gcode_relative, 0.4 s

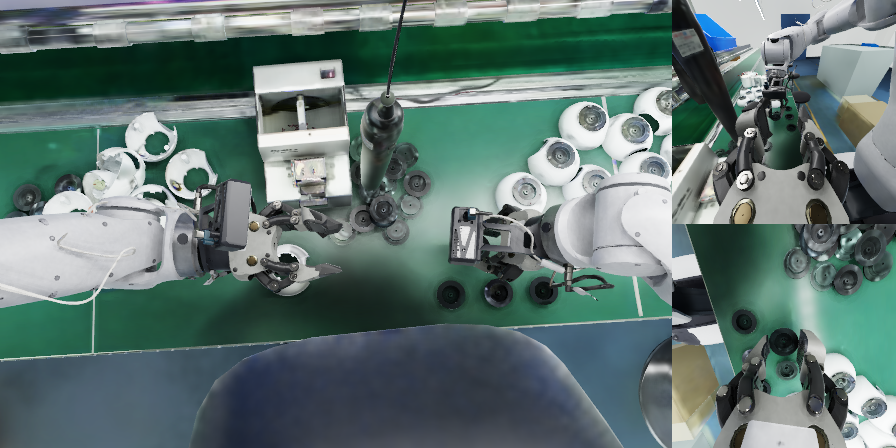R 325 -198 46, 9 50 -86, 99 -17 0, 39. L 305 5 218, -10 -99 10, -99 10 0, 37. Camera 185 10 904, 21 -1 -98, -7 -100 0

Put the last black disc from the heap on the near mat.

T1 G91 G1 X-0.8 Y-0.5 Z-20.8 A0.0 B0.0 C0.0 S31.2
T2 G91 G1 X0.0 Y0.0 Z0.0 A0.0 B0.0 C0.0 S37.1
